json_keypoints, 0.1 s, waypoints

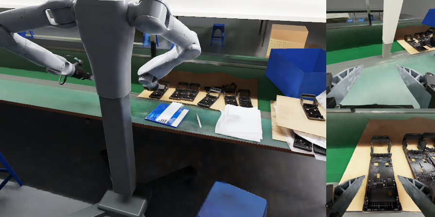R 413 -76 31, 68 -3 -73, -4 -100 0, 82. L 248 304 146, 78 -21 -59, -26 -97 0, 83. Camera -923 -519 723, 83 25 -50, 29 -96 0
{"right": {"points": [331.8, -72.3, 119.3, 415.3, -24.7, 31.2, 411.2, -126.7, 31.3]}, "left": {"points": [154.6, 329.3, 216.0, 235.0, 254.6, 145.5, 261.8, 353.6, 145.6]}}

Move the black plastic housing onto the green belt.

{"right": {"points": [332.5, -71.4, 109.9, 415.5, -24.5, 20.8, 411.0, -126.9, 21.7]}}
